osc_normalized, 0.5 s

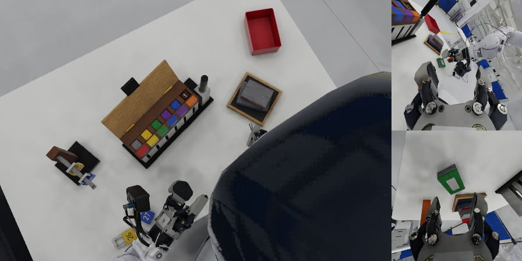R 292 -171 55, 28 -5 -96, 79 58 20, 68. L 279 60 188, 34 -94 0, -54 -20 82, 84. Camera 260 71 1023, 16 -10 -98, -54 -84 0

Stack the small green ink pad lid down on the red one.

[-0.087, 0.079, -0.038, -0.273, 0.008, 0.346, -0.24, 0.000, 0.000, 0.000, 0.000, 0.000, 0.000, -0.57]
